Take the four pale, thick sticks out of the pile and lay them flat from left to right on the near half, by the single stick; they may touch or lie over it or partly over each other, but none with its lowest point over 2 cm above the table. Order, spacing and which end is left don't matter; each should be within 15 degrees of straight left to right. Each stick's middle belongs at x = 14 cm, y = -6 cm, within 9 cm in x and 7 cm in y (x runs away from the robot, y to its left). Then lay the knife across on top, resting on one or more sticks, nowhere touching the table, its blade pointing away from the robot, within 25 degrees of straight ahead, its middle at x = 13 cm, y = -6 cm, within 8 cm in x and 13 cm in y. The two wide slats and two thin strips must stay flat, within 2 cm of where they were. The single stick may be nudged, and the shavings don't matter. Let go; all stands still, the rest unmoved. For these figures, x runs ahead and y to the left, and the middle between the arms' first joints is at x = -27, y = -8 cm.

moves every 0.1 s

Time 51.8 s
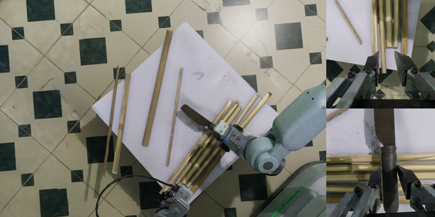C588 R544841243472594521559500581025e621735290 L511821197521594527579500439024e500687111

R500506488500503499490
R499507492
R500509496
R501510498
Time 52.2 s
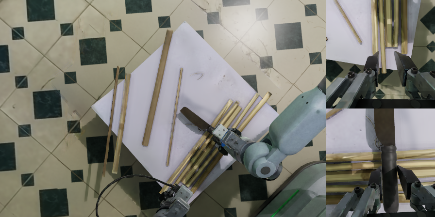C588 R543842241472594521560500580025e618737289 L511821197521594527579500439024e500687111

R502511498
R502511498
R502508498499501500490
R501506498499501500514
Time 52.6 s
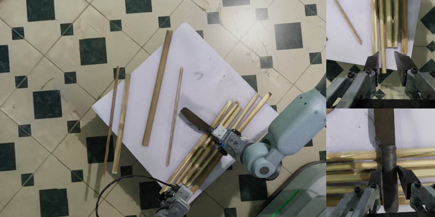C588 R543845240472594521561500579026e617738288 L511821197521594527579500439024e500687111

R501504499500500499512e495497499
R501503499500500499510e495496499
hold
R501502501
